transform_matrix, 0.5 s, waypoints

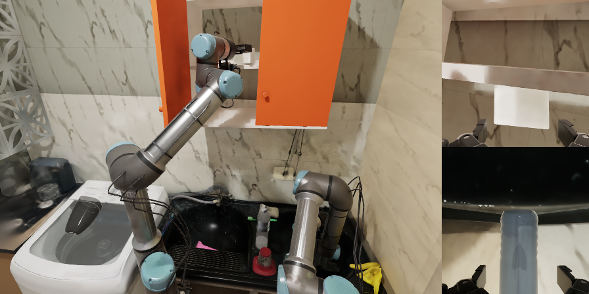R 630 -480 88, 67 -73 -11, 74 68 0, 88. L 538 88 955, 95 -30 -8, 28 95 -14, 88. Camera -545 1 996, 90 14 -41, 15 -99 0
right matrix: -0.072 0.736 0.673 0.630 0.079 0.677 -0.732 -0.480 -0.994 0.000 -0.107 0.088; gripper: 0.088
left matrix: -0.121 0.282 0.952 0.538 -0.106 0.950 -0.295 0.088 -0.987 -0.137 -0.085 0.955; gripper: 0.088

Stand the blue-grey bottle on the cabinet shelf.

left matrix: -0.120 0.283 0.952 0.485 -0.090 0.952 -0.294 0.096 -0.989 -0.121 -0.089 0.957
